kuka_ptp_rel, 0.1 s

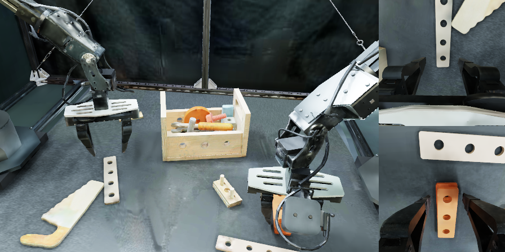R joints 21 6 40 1 45 -66, -103 -194 20, 0 -1 -100, 5 100 -1, 44. L joints 6 0 41 1 50 -106, 25 187 52, -1 0 -100, -38 93 1, 57. Camera -495 -67 480, 83 11 -55, 13 -99 0

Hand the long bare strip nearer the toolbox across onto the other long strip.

R: PTP_REL {A1 -0.09, A2 -0.66, A3 -0.48, A4 -0.17, A5 0.98, A6 -0.48}
R: GRIP(43.3)
L: GRIP(57.2)
